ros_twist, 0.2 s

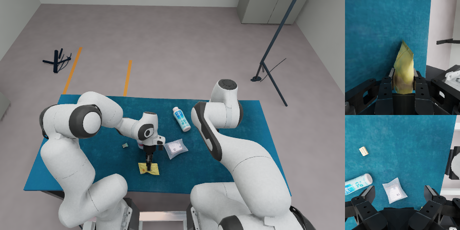R 330 -244 319, 0 1 -100, -100 -2 0, 85. L 231 74 46, -63 4 -77, -77 4 63, 27. Camera -146 -26 1154, 56 -3 -83, -2 -100 3

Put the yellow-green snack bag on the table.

right_twist: {linear: {x: 0.000, y: 0.000, z: 0.000}, angular: {x: 0.00, y: 0.00, z: 0.00}}
right_gripper: {position: 0.085}
left_twist: {linear: {x: 0.002, y: 0.002, z: 0.001}, angular: {x: 0.00, y: 0.00, z: 0.00}}
left_gripper: {position: 0.027}
